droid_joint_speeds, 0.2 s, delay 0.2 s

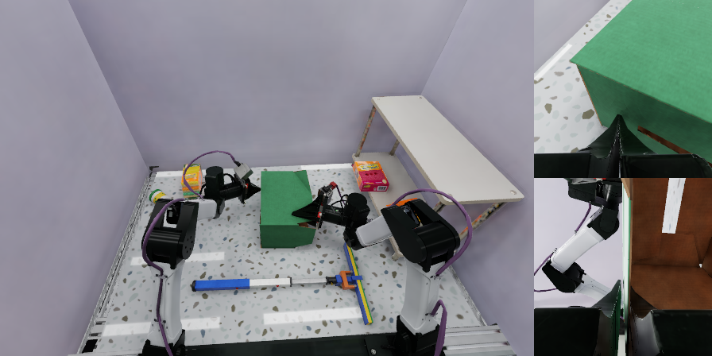R joints 14 117 45 71 -54 89, 371 -53 144, 38 92 -1, -1 -1 -100, 3. L joints -12 130 80 33 51 12, 528 69 94, 44 -88 -18, -89 -45 1, 0. Camera -89 68 812, 68 -4 -73, -6 -100 0

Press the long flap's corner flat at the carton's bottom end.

[0.00, 0.00, 0.00, 0.00, -0.02, 0.00, 1.00, 0.00, 0.00, 0.00, 0.00, 0.00, 0.00, 1.00]
